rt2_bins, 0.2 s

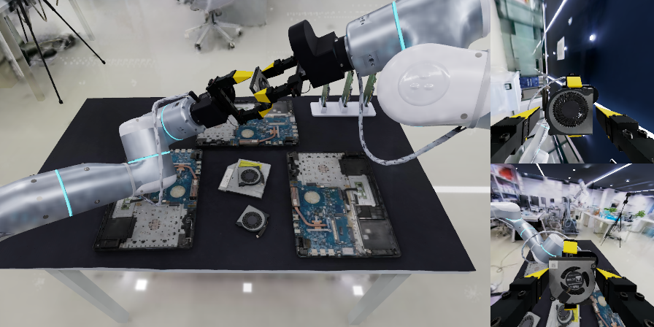R 650 -39 327, 27 82 -50, 96 -26 9, 70. L 650 -24 310, -26 -82 50, 5 51 86, 84. Camera 110 11 679, 67 0 -74, -4 -100 -3

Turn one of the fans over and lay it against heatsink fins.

0 126 124 130 128 128 128 165 129 132 126 128 128 128 0
